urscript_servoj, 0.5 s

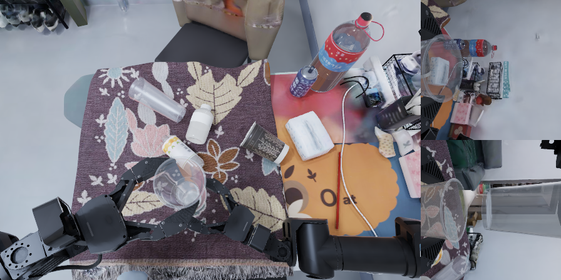R joints -20 -51 87 -124 -21 -14 -25, 262 91 133, 53 84 -7, 85 -53 0, 79. L joints -57 115 -85 -160 66 -12 -10, 263 76 335, 46 -86 -20, -88 -47 2, 79. Camera 188 37 761, 33 -2 -94, -6 -100 0
servoj([-0.3576, -0.8964, 1.5149, -2.1711, -0.3688, -0.2420, -0.4303]) # right
rq_move(69) # right
servoj([-1.0023, 2.0000, -1.4771, -2.7951, 1.1504, -0.2093, -0.1825]) # left
rq_move(67) # left

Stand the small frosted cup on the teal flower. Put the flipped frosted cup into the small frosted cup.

servoj([-0.3445, -0.8733, 1.5207, -2.1012, -0.3558, -0.2866, -0.4202]) # right
rq_move(103) # right
servoj([-1.0012, 2.0002, -1.4774, -2.7953, 1.1504, -0.2096, -0.1831]) # left
rq_move(104) # left
